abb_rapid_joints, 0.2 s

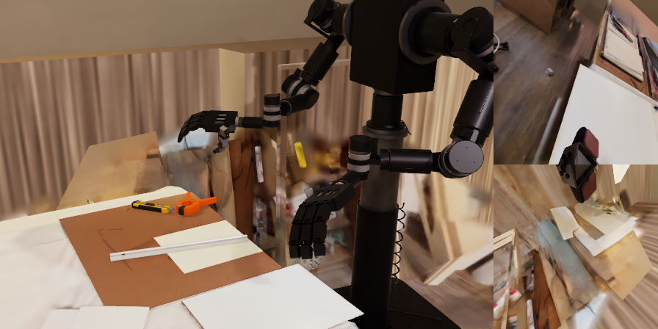R joints 121 -79 -125 -69 -63 61 66, 615 -486 135, 75 15 -64, 16 -99 -5, 117, tips -37 84 167, 68 210 227, 65 238 202, 64 257 170. L joints 59 79 127 70 63 -65 111, 611 490 141, 75 -19 -63, -18 -98 8, 122, tips -34 -91 164, 69 -223 214, 65 -250 188, 61 -267 155. Torso joints 294. Base. Camera 1309 1677 878, -35 -87 -34, -93 37 0
T_ROB_R: MoveAbsJ [120.7,-79.3,-125.4,-68.5,-63.5,61.2,65.8], vmax, fine, tool0;
T_ROB_R: g_MoveTo 117.0;
T_ROB_R: Set_thumb [-37.4,84.4,166.8];
T_ROB_R: Set_index [68.2,210.4,227.0];
T_ROB_R: Set_middle [65.0,238.2,202.2];
T_ROB_R: Set_ring [63.6,256.9,169.6];
T_ROB_L: MoveAbsJ [58.9,78.8,127.1,69.5,62.9,-65.2,111.0], vmax, fine, tool0;
T_ROB_L: g_MoveTo 122.0;
T_ROB_L: Set_thumb [-34.3,-91.0,163.9];
T_ROB_L: Set_index [69.2,-222.8,214.0];
T_ROB_L: Set_middle [64.9,-249.8,188.4];
T_ROB_L: Set_ring [60.8,-266.7,155.1];
Set_torso [294.0];
Set_base [0.0,0.0,0.0];

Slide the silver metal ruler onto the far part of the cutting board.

T_ROB_R: Set_index [67.9,210.3,226.9];
T_ROB_R: Set_middle [64.8,238.1,202.2];
T_ROB_R: Set_ring [63.5,256.9,169.6];
T_ROB_L: Set_index [68.6,-222.6,213.9];
T_ROB_L: Set_middle [64.8,-249.8,188.4];
T_ROB_L: Set_ring [60.7,-266.7,155.0];
Set_base [8.9,-3.2,0.2];
